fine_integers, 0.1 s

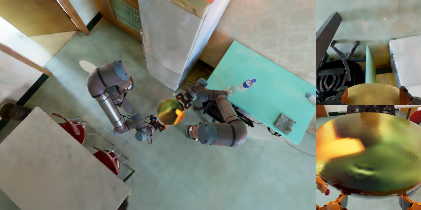R 128 -127 91, -62 31 -72, 45 89 -1, 87. L -43 -43 91, 63 -32 -71, 45 89 0, 88. Camera -171 -55 1366, 18 8 -98, 39 -92 0
12820,-12659,9071,-5576,-23134,-2174,8738,-4274,-4255,9139,5511,23046,-2275,8760

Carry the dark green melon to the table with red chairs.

10589,-11786,9165,-5570,-23066,-2198,8760,-6058,-3653,9235,5471,23031,-2305,8760
